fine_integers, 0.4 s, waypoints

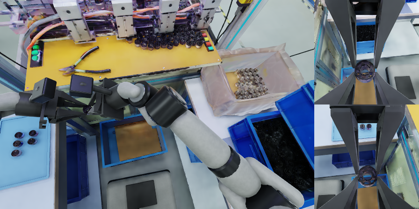R 440 83 252, 4 78 -62, 100 -6 0, 24. L 441 113 247, -4 -85 -53, -100 4 0, 24. Camera 268 -40 652, 37 -14 -92, -16 -98 9
43972,8306,25217,-17375,-16391,-8396,2410,44085,11256,24736,15675,-16338,8675,2409

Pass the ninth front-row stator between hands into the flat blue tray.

43994,8303,25251,-17378,-16404,-8391,3910,44084,11256,24736,15669,-16349,8702,1947
